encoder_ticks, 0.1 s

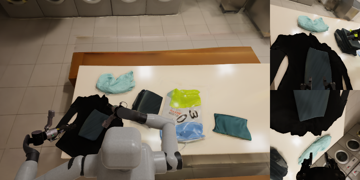R joints 53 12 -71 -99 -56 17 73, 447 114 215, 52 35 -78, 35 74 57, 35. L joints 64 66 -44 -97 -65 29 -45, 323 410 178, 52 -56 -65, -38 -83 41, 35. Camera -90 -41 1351, 51 -3 -86, -5 -100 0
2653,2184,1243,922,1410,2244,2881,35,2778,2795,1546,940,1304,2380,1531,35

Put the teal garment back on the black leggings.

2674,2195,1244,914,1427,2248,2886,36,2784,2789,1521,937,1309,2392,1528,36
